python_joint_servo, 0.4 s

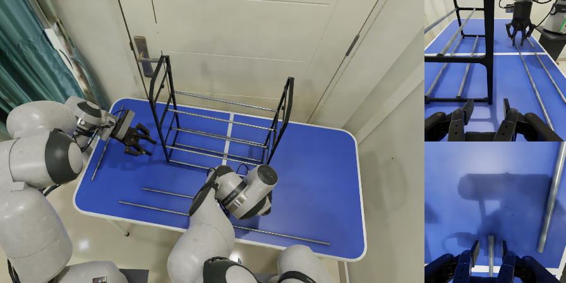R joints -64 -48 103 -157 95 127 56, 328 -135 21, 3 20 -98, -99 14 0, 40. L joints 13 31 -3 -113 -50 106 143, 526 210 105, -19 -80 -57, -98 21 3, 53. Camera -4 -36 1130, 49 0 -87, 3 -100 2
right.servo_j([-1.124, -0.842, 1.800, -2.734, 1.660, 2.214, 0.981])
right.gripper.move(0.040)
left.servo_j([0.224, 0.547, -0.045, -1.966, -0.876, 1.854, 2.493])
left.gripper.move(0.053)

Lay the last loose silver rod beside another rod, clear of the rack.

right.servo_j([-1.070, -0.828, 1.732, -2.753, 1.609, 2.208, 1.013])
left.servo_j([0.222, 0.547, -0.044, -1.967, -0.876, 1.860, 2.495])
